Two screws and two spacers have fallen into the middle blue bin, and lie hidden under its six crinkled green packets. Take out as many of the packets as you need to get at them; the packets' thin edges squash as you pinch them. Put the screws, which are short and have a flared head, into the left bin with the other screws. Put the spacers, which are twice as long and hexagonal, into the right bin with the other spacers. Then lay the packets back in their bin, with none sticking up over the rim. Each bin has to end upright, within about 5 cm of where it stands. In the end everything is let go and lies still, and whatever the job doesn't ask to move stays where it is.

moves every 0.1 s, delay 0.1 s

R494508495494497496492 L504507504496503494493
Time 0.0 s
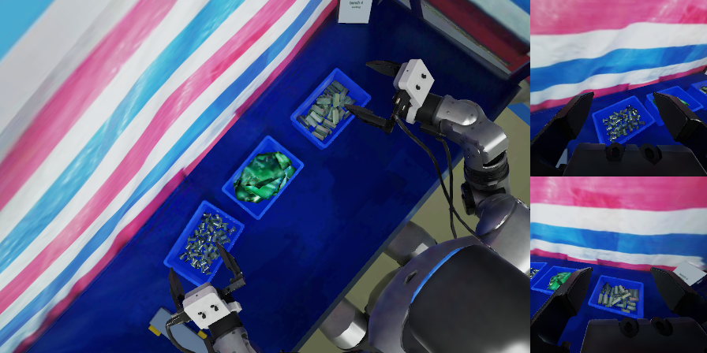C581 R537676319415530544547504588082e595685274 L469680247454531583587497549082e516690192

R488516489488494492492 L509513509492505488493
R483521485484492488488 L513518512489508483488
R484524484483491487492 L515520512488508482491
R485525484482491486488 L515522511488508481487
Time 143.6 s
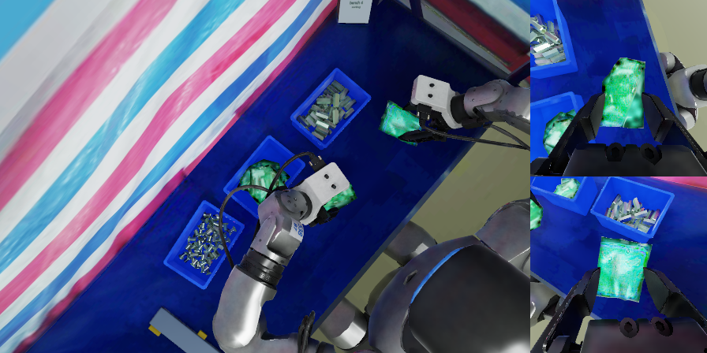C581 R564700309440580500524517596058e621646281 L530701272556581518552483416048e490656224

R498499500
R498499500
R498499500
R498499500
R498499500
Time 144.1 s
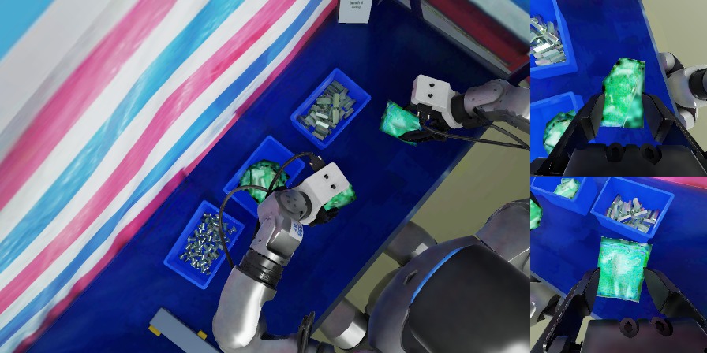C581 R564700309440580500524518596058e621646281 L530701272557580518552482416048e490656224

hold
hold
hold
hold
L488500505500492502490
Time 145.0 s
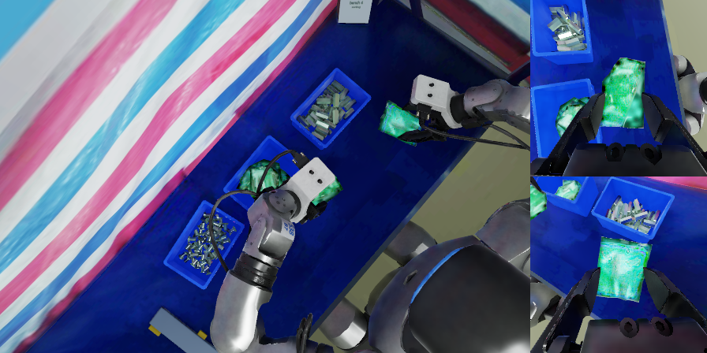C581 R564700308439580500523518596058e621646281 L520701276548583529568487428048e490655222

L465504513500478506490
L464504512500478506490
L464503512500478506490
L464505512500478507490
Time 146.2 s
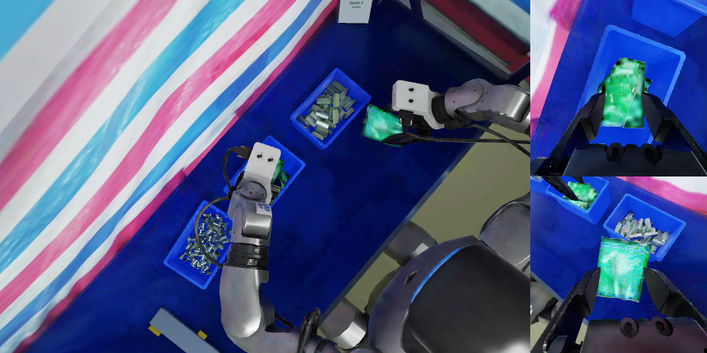C581 R554699306438578495510514599058e616647286 L499715285517590541594497467048e493662226

R474507483501486496490 L498503499499500502506
R476510483501486495490 L499502499
R474511483502485495490 L500500499
R476509486502486496490 L500500499
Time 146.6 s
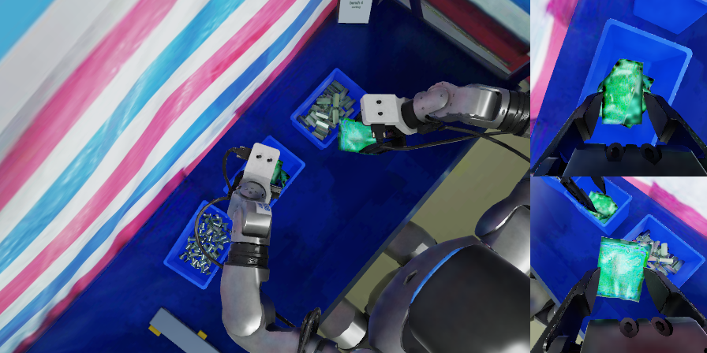C581 R541698301440579486491511599058e607650293 L498716285517590541594497467056e493662226

R478509487503486495490 L499485498501501501500
R476508488504486495490 L498470498504500500500
R473505489504486497490 L500465498505500499500
R475506490504486496490 L497472487504497496504
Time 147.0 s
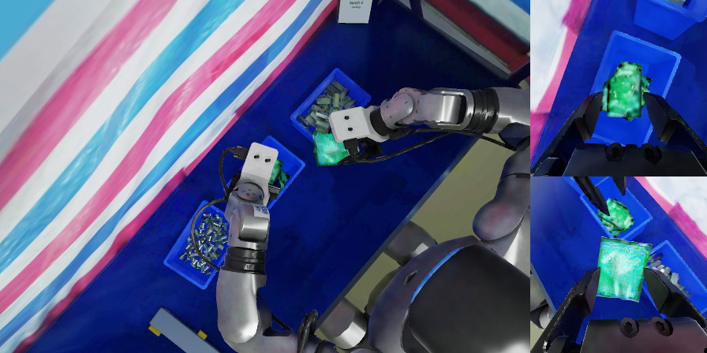C581 R530699295445580478473508596058e596655298 L497709285516589544595499468056e491660224

R472506491504485497490 L491478475503494493500
R471504491504485498490 L489482471502493492500
R472504492505486498490 L492487469502493491506
R470503491505486498490 L490491467502492491506
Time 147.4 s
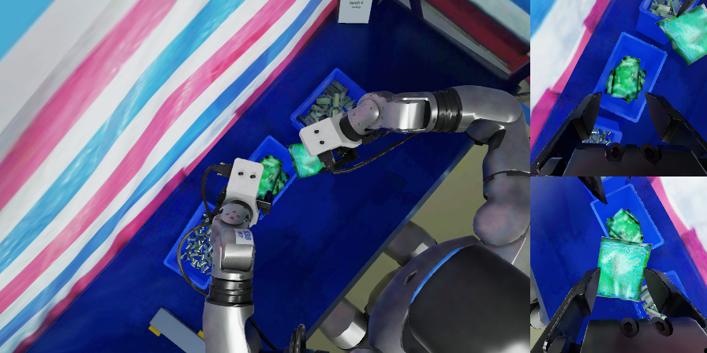C581 R520701291451582471457506590058e583657300 L493701276518585549597493476060e488656214

R469502491505485499490 L488493465501491491500
R468502491505485499490 L489492468502491491506
R467501492505485499490 L488493467502491490506
R466500491505485499490 L487494467502491490500
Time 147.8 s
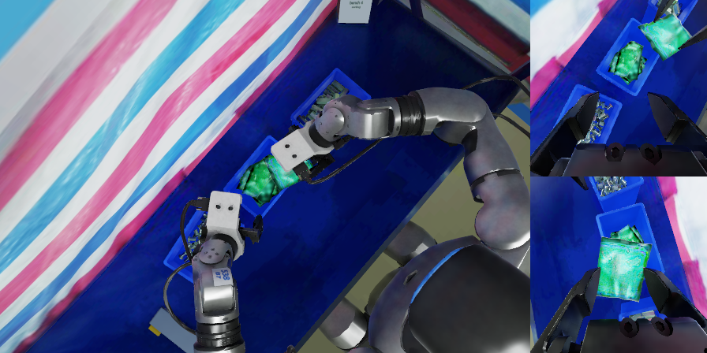C581 R509701286458584465441504581058e571657299 L487699264521583552598483488068e488654200

R473508495506488499490 L487493467503491490506
R479515497506491498490 L486493467503490490506
R482518498506492498490 L486493466502490490500
R486524500507495498490 L491495480502494494500
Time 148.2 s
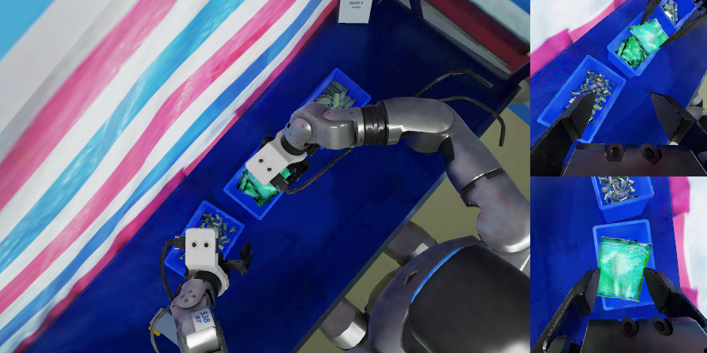C581 R499707282466586463430504571058e559657295 L482696250524578558596471500075e490650189

R492532503508497497490 L496498491501497497500
R496521504506499498514 L499501498
R497508505504499500508 L499503497
R497497503503499501506 L498503496
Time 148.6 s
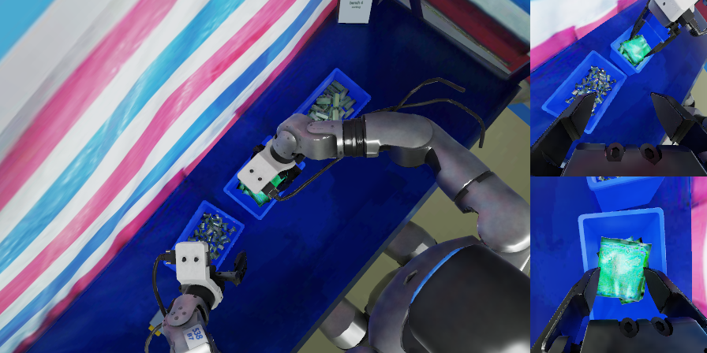C581 R498715283469589466429502570067e554660291 L481694248524577560595469501075e492648186

R498495501 L499504496
R499480501500499502500 L499503496
R499466501498499504500 L499503496
R498464498497499505500 L498503496
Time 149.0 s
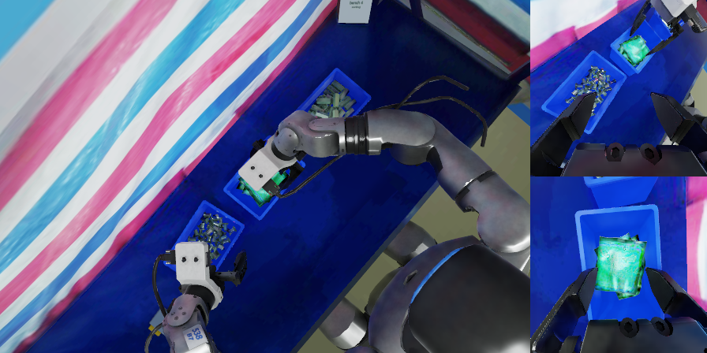C581 R499712284469589467429501571066e556659293 L481694248524576560595469501075e492648186

R506469500495503503500 L498504496
R517472507493508502500 L498504496
R516477507494508502500 L498504496
R518483507493509501504 L498504496
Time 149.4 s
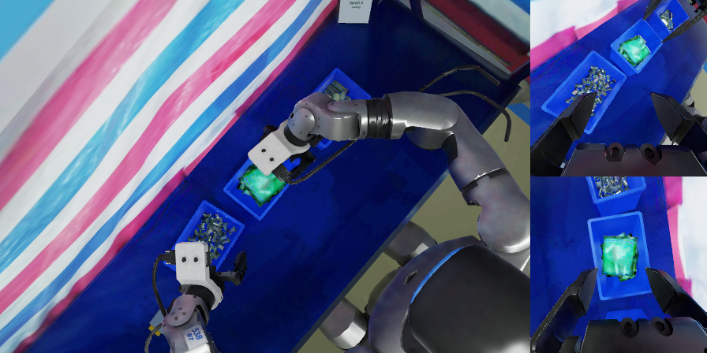C581 R503703288464586464435505576066e562655298 L481694248524576560595469501075e492648186

R521485511493511501500 L498504496
R517488511495509501500 L498504496
R515488508495508501500 L498504496
R515488509495509501500 L499503497
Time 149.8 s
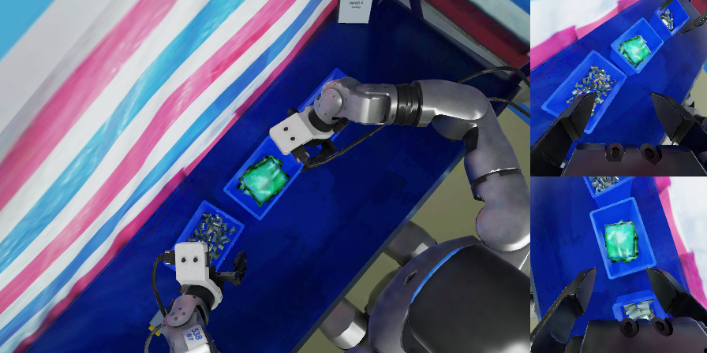C581 R512699292460583462446512583070e573653301 L481695248524576560595468502075e492648186

R518489512495510500500 L500502498
R508491505496505501500 L500502498
R506492504497504501505 L499502498
R507493505498505501505 L499501498
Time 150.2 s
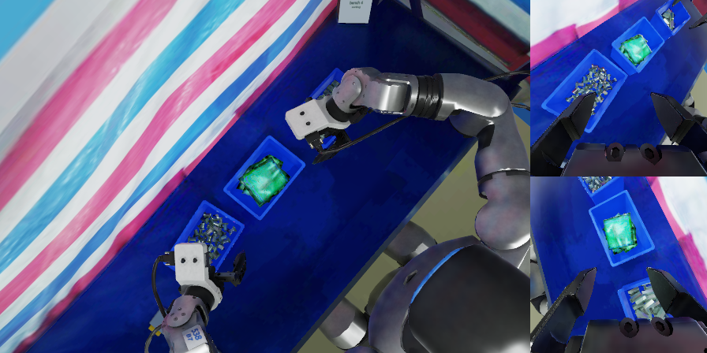C581 R517698296456582462455517588072e579652302 L481695248524577559595468502075e492648186

R508492506498505501500
R505493505498504501500
R504493504498503501500
R504494504498503501500
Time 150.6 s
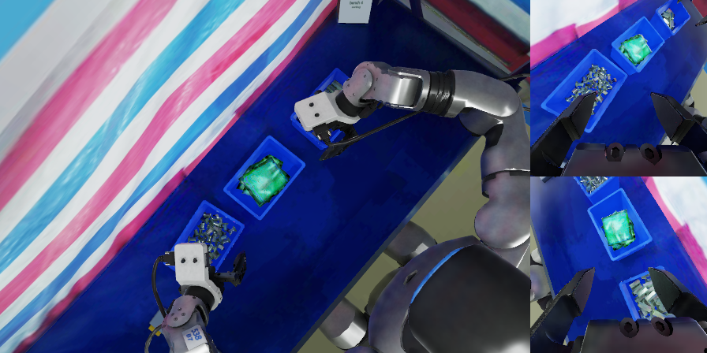C581 R521696298455581462460519590074e582652302 L481695248524577559595468502075e492648186

R504495504499503501500
R504495504499502501500
R503495503
R500495501
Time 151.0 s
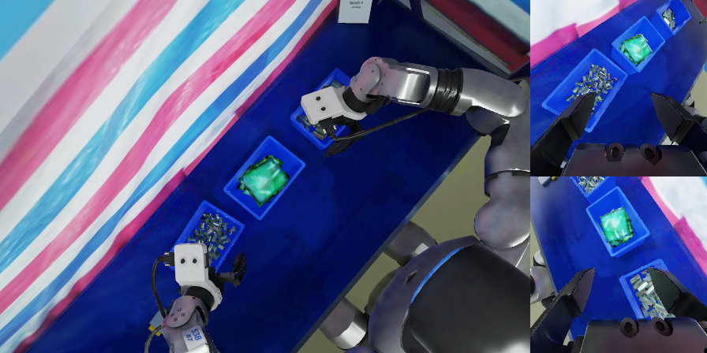C581 R523696300453580462464521591074e584651302 L480695248524577559595468503075e492648186

R498496500
R498496500
R498496500
R497496500
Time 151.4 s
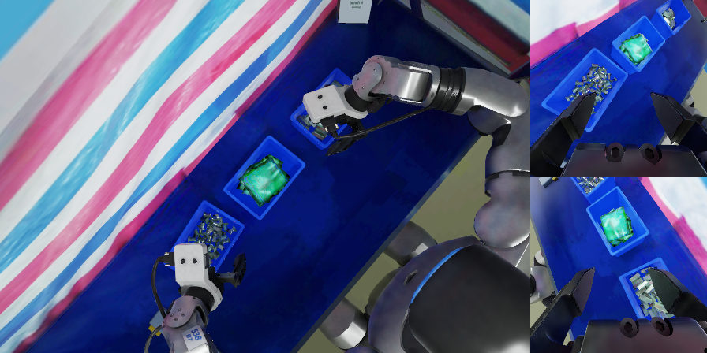C581 R523696300453580462464522591074e584651302 L480695247524577559595468503075e492648186

R498497500
R498497500
R497496500
R497496500
R497496500
R497496500
R497496500
R497496500
R498497500
R498498500
hold
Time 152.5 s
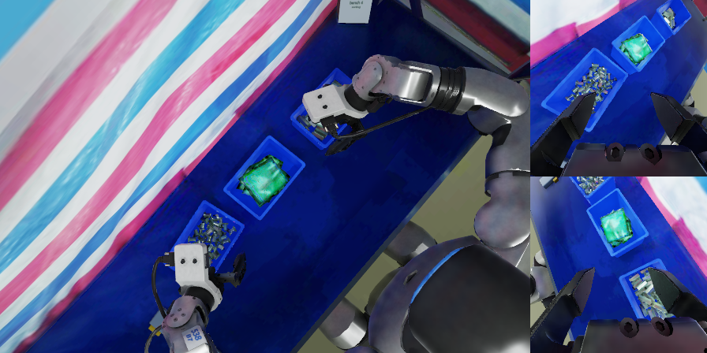C581 R523695300453580462463521591074e584651302 L480695247524577559595468503075e492648186

hold
hold
hold
hold
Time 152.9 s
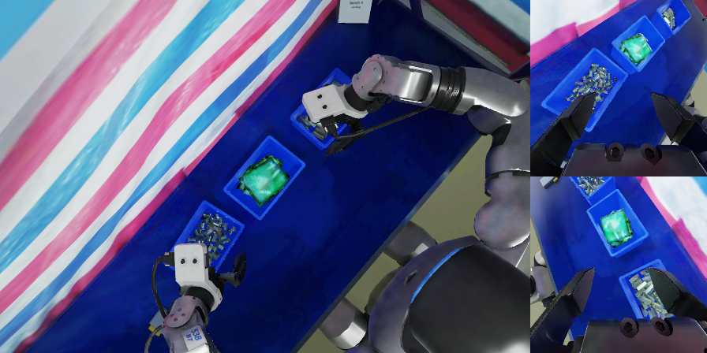C581 R523695300453580462463521591074e584651302 L480695247524577559595468503075e492648186

hold
hold
hold
hold
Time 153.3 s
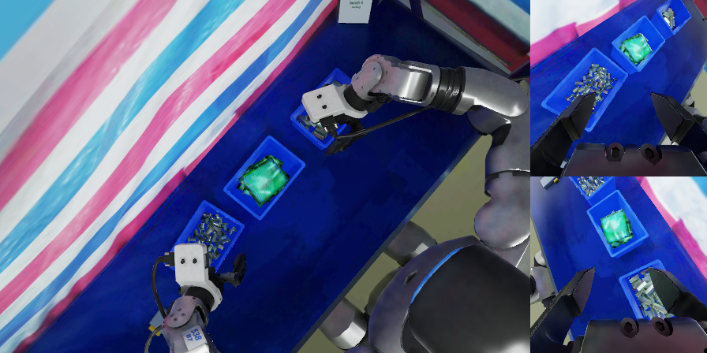C581 R523695300453580462463521591074e584651302 L480695247524577559595468503075e492648186

hold
hold
hold
hold
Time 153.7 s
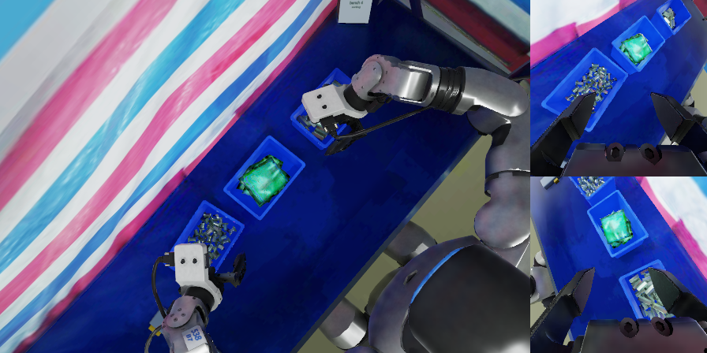C581 R523695300453580462463521591074e584651302 L480695247524577559595468503075e492648186

done
